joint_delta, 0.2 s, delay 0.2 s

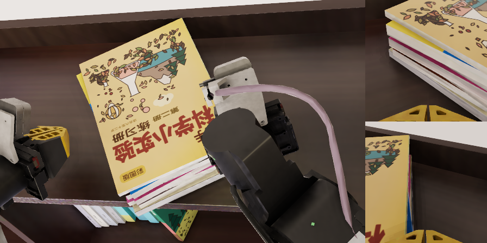R joints 51 119 130 -30 26 9, 426 196 476, 87 40 -30, 41 -91 -2, 0. L joints 49 113 124 -67 65 46, 396 454 446, 85 -39 -36, -38 -92 11, 0. Camera 3 -4 1115, 50 33 -80, 17 -94 -29

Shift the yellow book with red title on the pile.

R500495478519494511500 L455520513509444465500
